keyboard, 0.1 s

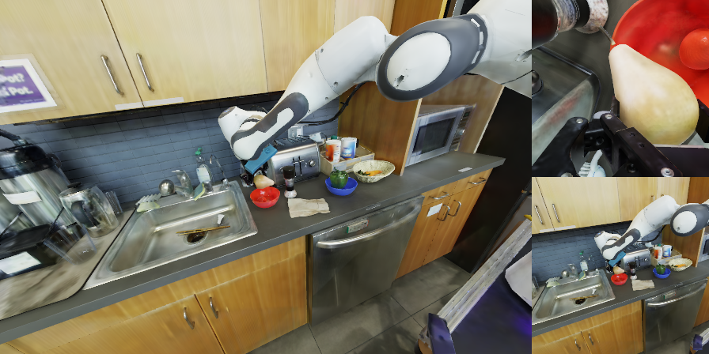R -68 348 691, 19 93 30, -74 34 -58, 66. Camera 600, -5 43 90, 99 12 0

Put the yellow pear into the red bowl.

> a1 f4 i2 q2 l2 x40
